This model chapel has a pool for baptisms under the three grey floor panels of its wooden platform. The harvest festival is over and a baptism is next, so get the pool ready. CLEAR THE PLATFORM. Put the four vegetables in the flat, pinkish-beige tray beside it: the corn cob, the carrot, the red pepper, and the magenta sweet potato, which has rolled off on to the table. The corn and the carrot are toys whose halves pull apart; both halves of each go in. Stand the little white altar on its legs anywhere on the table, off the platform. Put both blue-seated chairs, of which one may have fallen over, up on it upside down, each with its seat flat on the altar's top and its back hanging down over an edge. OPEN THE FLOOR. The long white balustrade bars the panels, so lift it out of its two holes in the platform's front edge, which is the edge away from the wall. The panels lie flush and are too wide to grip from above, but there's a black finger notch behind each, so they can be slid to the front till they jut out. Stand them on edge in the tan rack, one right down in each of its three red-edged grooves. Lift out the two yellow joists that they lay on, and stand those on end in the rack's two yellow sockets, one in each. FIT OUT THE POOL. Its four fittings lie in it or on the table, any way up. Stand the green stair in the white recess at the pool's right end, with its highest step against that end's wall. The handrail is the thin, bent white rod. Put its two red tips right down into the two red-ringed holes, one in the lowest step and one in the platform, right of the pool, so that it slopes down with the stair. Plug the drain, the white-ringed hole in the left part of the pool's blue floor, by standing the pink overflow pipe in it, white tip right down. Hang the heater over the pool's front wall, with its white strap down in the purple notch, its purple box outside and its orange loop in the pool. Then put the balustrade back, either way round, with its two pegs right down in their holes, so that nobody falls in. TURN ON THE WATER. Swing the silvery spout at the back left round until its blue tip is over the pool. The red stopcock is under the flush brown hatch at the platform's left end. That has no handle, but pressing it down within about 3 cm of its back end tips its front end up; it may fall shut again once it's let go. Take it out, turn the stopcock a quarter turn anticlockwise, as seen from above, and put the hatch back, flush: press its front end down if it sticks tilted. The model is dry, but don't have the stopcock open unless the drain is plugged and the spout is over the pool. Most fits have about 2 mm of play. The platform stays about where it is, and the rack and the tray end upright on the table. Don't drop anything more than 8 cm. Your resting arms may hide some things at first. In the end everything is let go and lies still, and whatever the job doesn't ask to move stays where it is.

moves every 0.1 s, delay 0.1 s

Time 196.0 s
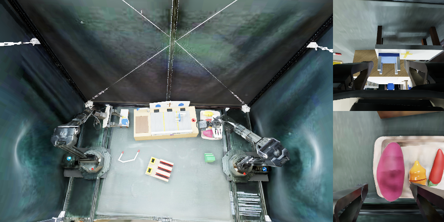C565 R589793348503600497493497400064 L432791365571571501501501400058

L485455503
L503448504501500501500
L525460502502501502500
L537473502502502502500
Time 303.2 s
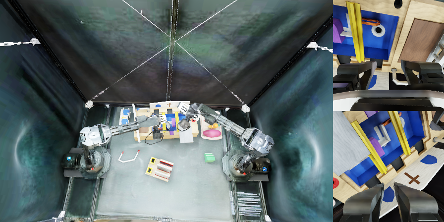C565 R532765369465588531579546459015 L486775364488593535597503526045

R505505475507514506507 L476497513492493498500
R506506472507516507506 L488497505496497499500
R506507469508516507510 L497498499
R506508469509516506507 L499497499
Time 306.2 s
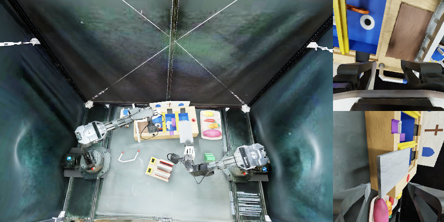C565 R541782327497556583501583444056 L478775368488596526595504532045

hold
hold
hold
hold
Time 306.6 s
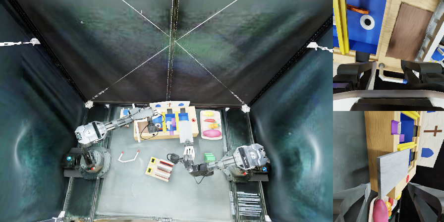C565 R541782327497555583501583445056 L478775368488596526595504532045

hold
R501506506
R501511512
R501510512
R501508515
R500508515
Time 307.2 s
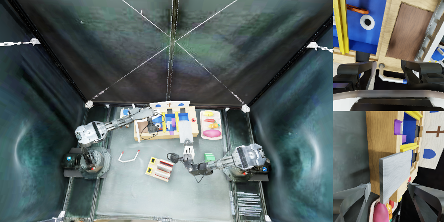C565 R541785329496555584502584445057 L478775368488596526595504532045

R500508515
R501505512
R501504510
R501504509
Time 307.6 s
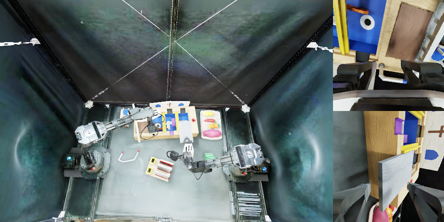C565 R541787333496555584502584445057 L478775368488596526595504532045

R501504511
R501505511
R501505511
R501503509
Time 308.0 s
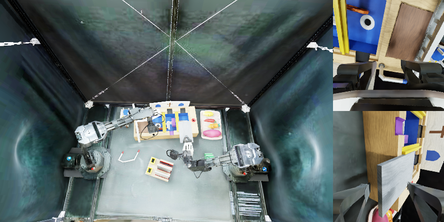C565 R540788335496555584502584445057 L478775368488596526595504532045

R502502507
R502501505
R502501504
R501500504
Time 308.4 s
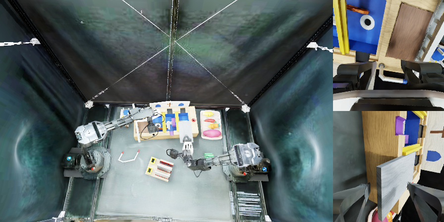C565 R540789336496555584502584445057 L478775368488596526595504532045

R502501504
R502501504
R502500503
R502500503
R502500503
R502500503
R502500503
R502500503
R501500502
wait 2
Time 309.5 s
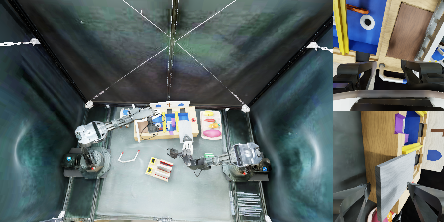C565 R541789337497555584502584445057 L478775368488596526595504532045

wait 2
R500498502501500500479
R500496503501500500479
R500489503501500500483
R500484502500500500494
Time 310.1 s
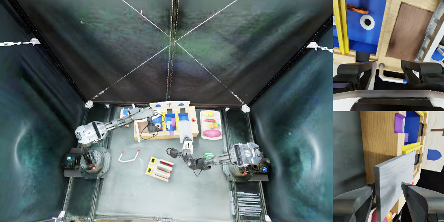C565 R541789337497555584502584445036 L478775368488596526595504532045

R499478501500500501493
R498476501500500502495
R496475502500500502493
R495474504501500502495
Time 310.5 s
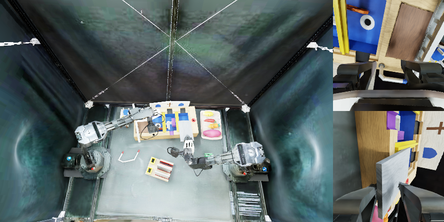C565 R542785338498555584503584445028 L478775368488596526595504532045

R495474504501500502494
R495474505
R495475506500500503495
R495476507500500503500
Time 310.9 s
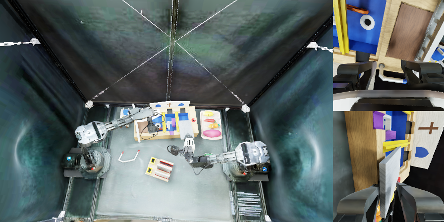C565 R542779339498555584503584446021 L478775368488596526595504532045

R495477508500500503495
R495477507
R495483504500500502493
R495489501500500503495
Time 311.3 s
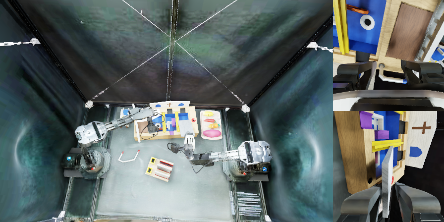C565 R542774341498555584503584445015 L478775368488596526595504532045

R494492499501499503486
R495492499501499502488
R495494498500499502493
R495495498500499502493
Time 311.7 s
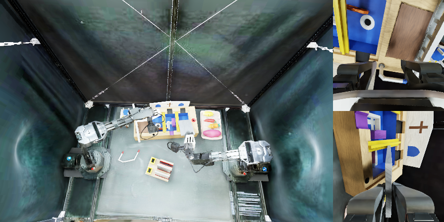C565 R542773342498554584502584446008 L478775368488596526595504532045

R495495497499499502493
R495473497
R494450497
R487444488494502504493
R482449480488504505493
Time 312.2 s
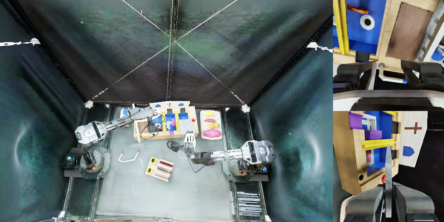C565 R541765341499556583503583444008 L478775368488596526595504532045

R476469472483506505493
R473481467481506506493
R471493465480505505494
R470497464480505504494
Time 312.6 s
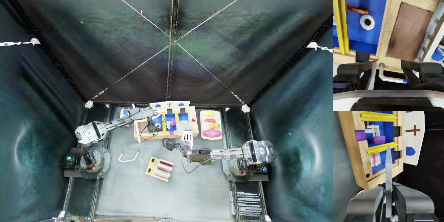C565 R535756333503571570493570429008 L478775368488596526595504532045

R470497464479505504494
R470496464479505504494
R470495464479505505494
R471496465479506504494
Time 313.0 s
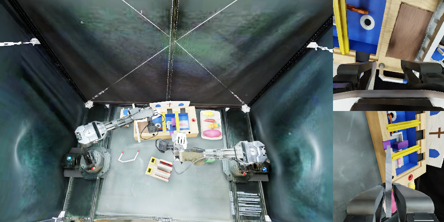C565 R527757321506586550485551415008 L478774368488596526595504532045

R471496467480506504494
R472495468480507505494
R472495467479507506494
R472494468479506505494
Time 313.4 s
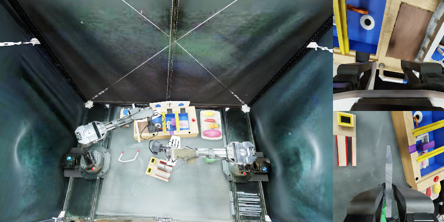C565 R518758310508596527475528407008 L478774368488596526595504532045

R480494479486503504494
R482493481488503504493
R482494480488503505493
R482494480487503505493
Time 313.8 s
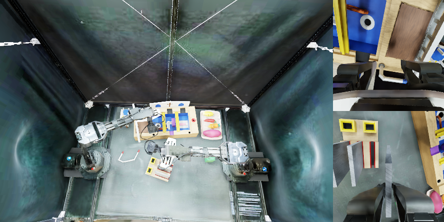C565 R512758302507599509468511406008 L478774368488596526595504532045

R486494487491502504493
R490497492495501503493
R493501495497500503493
R494503496498499503493
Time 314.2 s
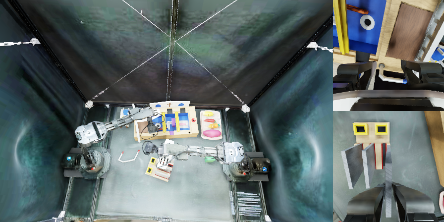C565 R509759298506600500465502406008 L478774368488596526595504532045

R495504497498499503493
R496505497
R497504497
R497504497
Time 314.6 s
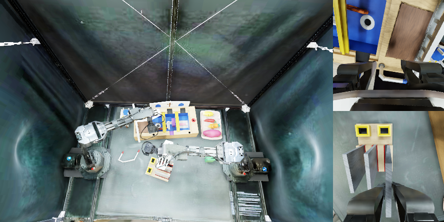C565 R508762297505600499465500406008 L478774368488596526595504532045

R497502497499500502493
R497499497
R498497497
R498496498
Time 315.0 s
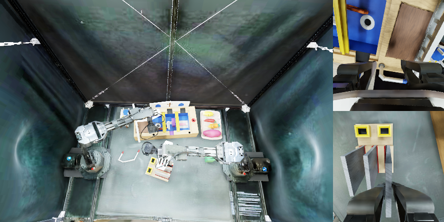C565 R508764297504600498464500407008 L478774368488596526595504532045

R498496498
R498496498
R498496498
R498496498
R498496498
R498496498
R499496498
R499496499
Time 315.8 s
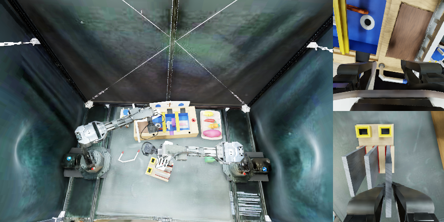C565 R507764296504600498464499407008 L478774368488596526595504532045

R499496499
R500496499
R500496499
R499497499
R500496500
R500497499
R500497499
R500496500
R500496499
R500501499
R499505499500498501493
R500510499
R501510499
R501510499
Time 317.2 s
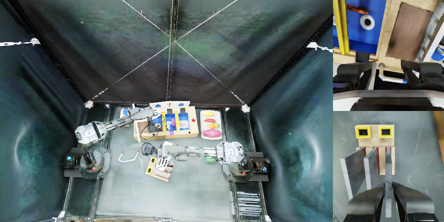C565 R507767296504600498464499407008 L478774368488596526595504532045

R501511499
R501512499
R501513499
R501511499
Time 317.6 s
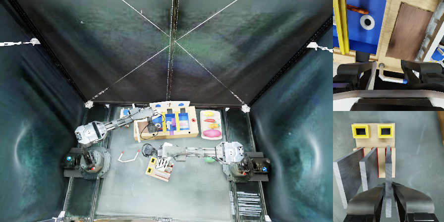C565 R507772296504600497465499406008 L478774368488596526595504532045

R501505499
R501503499
R500504499
R501505499
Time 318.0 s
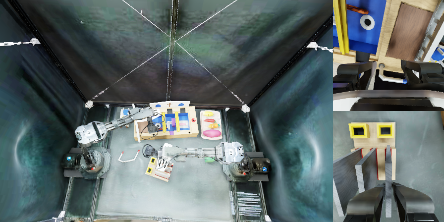C565 R507776296504600497465499406008 L478774368488596526595504532045

R501505499
R501506499
R501504499
R501504499
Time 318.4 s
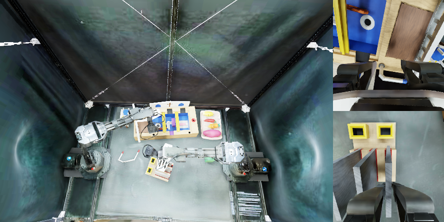C565 R507777296503600498465499406008 L478774368488596526595504532045

R501503499
R502503498
R502503498
R502503497
R502504498
R502503498
R502503498
R502503498
R502503498
R502503498
R502503499
R502503498
R502503498
R502503499
R502503498
R502503499
R502503499
R502503499
R502503498
R502503498500500499517
R502503499500500499517
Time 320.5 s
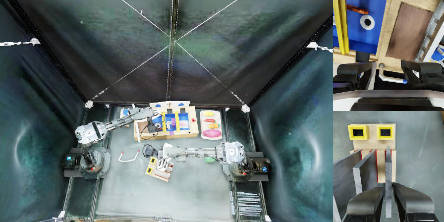C565 R507777297502600498465498406009 L478774368488596526595504532045

R502503499500499499514
R500501499
hold
R500501498
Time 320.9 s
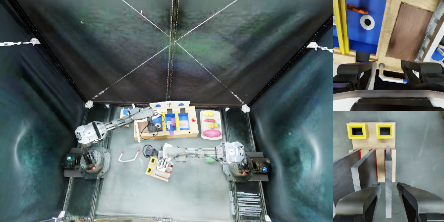C565 R507778297503600498465499406024 L478774368488596526595504532045

R500501498
R500486498
R500470499
R499468498
R507466498
R517464498
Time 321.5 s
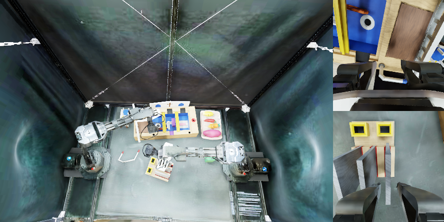C565 R508772297505600497465499406024 L478774368488596526595504532045

R517465498
R526473498
R534480498
R538481498
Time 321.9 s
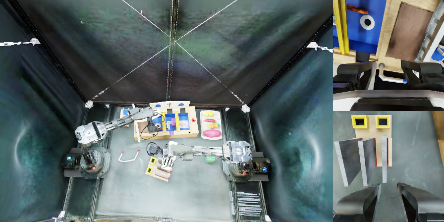C565 R515763296504600497465499406024 L478774368488596526595504532045

R539481498 L512500493504503501500
R540482498 L524499487509505501500
R539484498 L532501482511507502500
R539485499 L536502480511509502500
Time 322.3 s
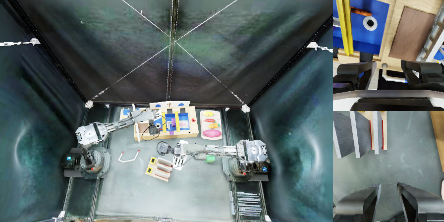C565 R529757296503600497465499406024 L482774366488594532596502530045

R539485499 L536502483511509502500
R539485499 L534502484511508502500
R538487500 L533503485512507502500
R536489499 L531503485511507502500
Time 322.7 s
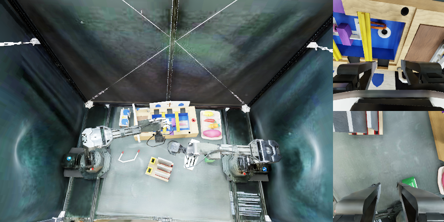C565 R542752296502600498465499406024 L494774359490589545598501519045

R532491500 L527503487510506502500
R526493500 L522503490508505502500
R517496501 L515502495505503501500
R508499501 L510507499503502501500
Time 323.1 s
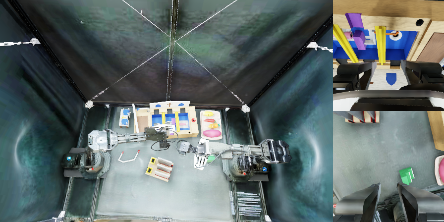C565 R552748295502600498465498406024 L502774354492583555599501512045

R502501501 L507511502
R501501501 L505512504503500500500
L505511503
L504511502502501501500
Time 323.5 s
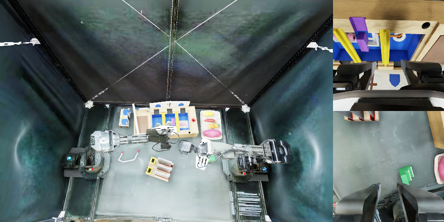C565 R553748295502600498465498406024 L505777354493582557599501511045

L503513501
L503513501
L502512501502501501500
L501509501
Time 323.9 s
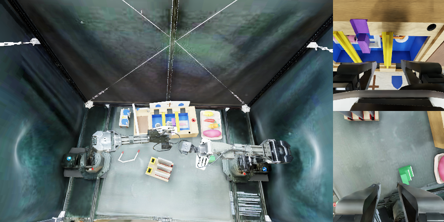C565 R554748295502600498466498406024 L506779355494581558600501509045

L500508500
L499507499
L499506499
L499505500
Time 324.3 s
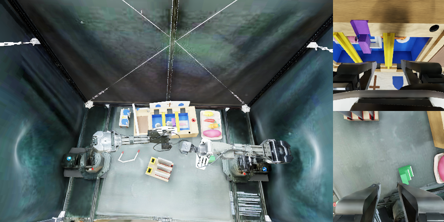C565 R554748296503600498465499406024 L506780355494580559600500509045

L499505500
L499506500
L499505500
L499505500
L499505500
L499503499
hold
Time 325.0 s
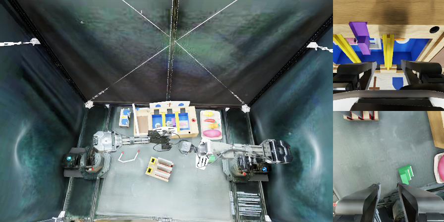C565 R554748296503600497465499406024 L506781355494580559600501509045

hold
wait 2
L500508503
L500514505
L500516506
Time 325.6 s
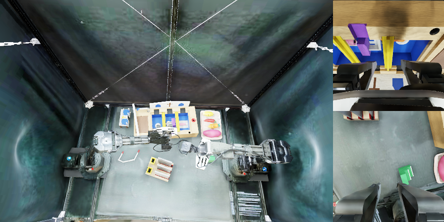C565 R554748296503600497465499406024 L506782355494580560600501508045

L499511505
L498509507
L497508507
L498509507
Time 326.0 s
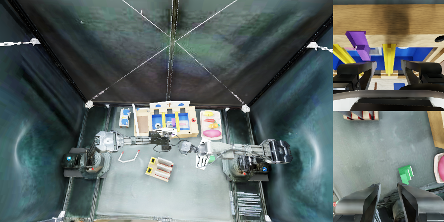C565 R554748296503600497465499406024 L507786355494580560600501508045

L497509507
L498509507
L497509507
L498506507
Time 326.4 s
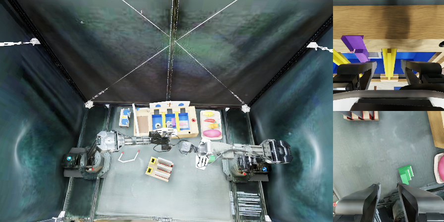C565 R554748296503600497465499406024 L507789356494580560600501508045

L498503506
L497502505
L498500504
L497500504
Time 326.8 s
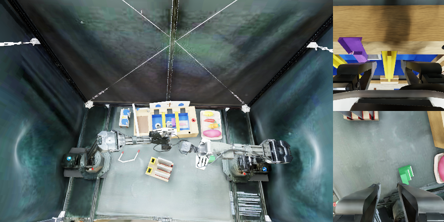C565 R554748296503600497465499406024 L507790357494580560600502508045

L497500504
L497500504
L498500504
L498500504
L498500504
L498500504
L499500503
L499500503
L499500502
L499500503
L499500502
L499500503
L499500503
L499500502
L499499502
L499500502
L499500503
L499500502
L499500503
L499500502
L499500502
L499500503
L499500502
L499500503
L499500502
L499500503
L499500502
L499500502500499500460
L499500503500498500460
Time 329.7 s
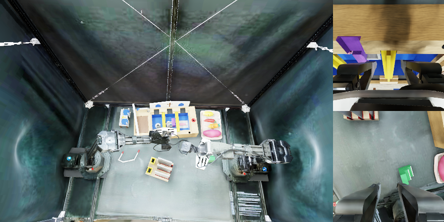C565 R554748295503600497465499406024 L506791357494580560600502508039

L499500502500499500468
L500500502500499500480
L500500502499499500480
L500499502499499500480
L500475502
L500452502
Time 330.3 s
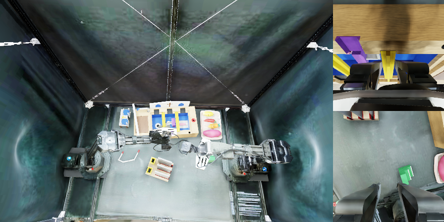C565 R554748295503600497465499406024 L506790357493580559600503508021

L499432499498497497490
L499422496496496493490
L497434488491493489490
L495450482487490487490
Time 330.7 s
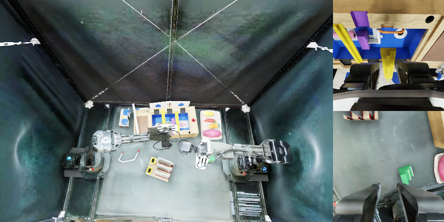C565 R554748295503600497465499406024 L506773356492583556599502512021

L494468478485489486490
L494480477484489485490
L494487477484489484490
L493491476484489485490
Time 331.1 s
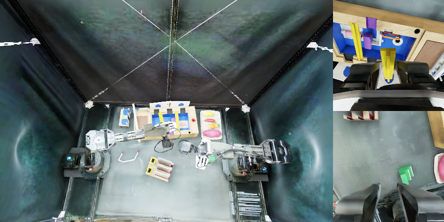C565 R554748295503600497465499406024 L504764348498592540596491525021

L493493476484488485490
L493493476484489486490
L493493476484489486490
L493494476483489486490
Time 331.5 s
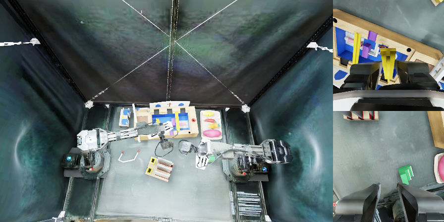C565 R554748295503600497465499406024 L501764339509597523590483541021

L494495475483489486490
L494494476483488485490
L494494475483488485490
L494494475483488486490
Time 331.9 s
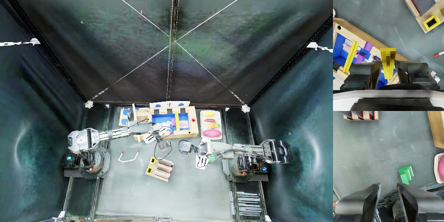C565 R554748295503600497465499406024 L499763331521598505580479556021

L495495475484489486490
L495495475484489486490
L495495475483488486490
L495495476483488486490
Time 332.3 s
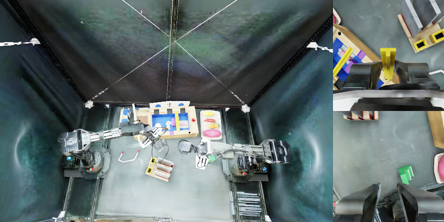C565 R554748295503600497465499406024 L496763322536593491568480570021

L495496476483488486490
L495495476483488486490
L496495476482488486490
L496496477482487486490
